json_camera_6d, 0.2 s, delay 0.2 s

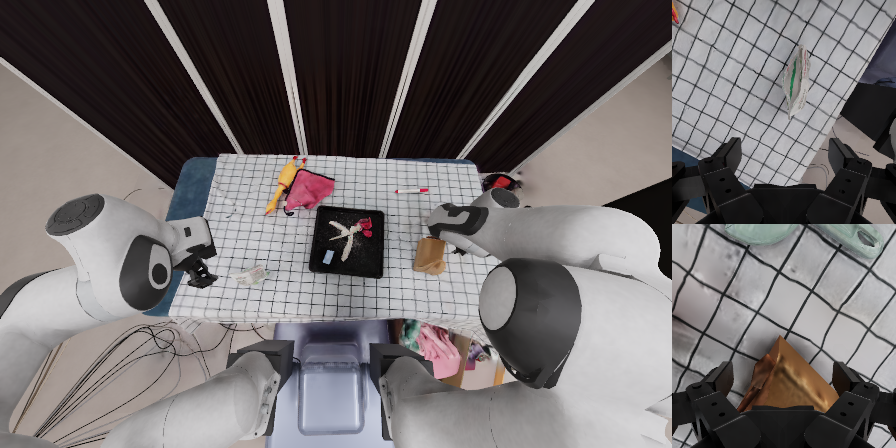R 426 66 838, 2 40 92, 46 81 -36, 85. L -344 110 591, 0 38 92, 44 83 -34, 75. Camera 852, 0 -38 -92
{"right": {"position": [0.426, 0.066, 0.838], "rotation": [0.890, -0.425, 0.167, 0.456, 0.812, -0.365], "gripper": 0.085}, "left": {"position": [-0.344, 0.110, 0.591], "rotation": [0.900, -0.405, 0.163, 0.436, 0.831, -0.344], "gripper": 0.075}}

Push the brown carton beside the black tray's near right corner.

{"right": {"position": [0.423, 0.073, 0.859], "rotation": [0.885, -0.427, 0.182, 0.465, 0.817, -0.343], "gripper": 0.085}, "left": {"position": [-0.344, 0.110, 0.591], "rotation": [0.900, -0.404, 0.163, 0.436, 0.831, -0.344], "gripper": 0.075}}
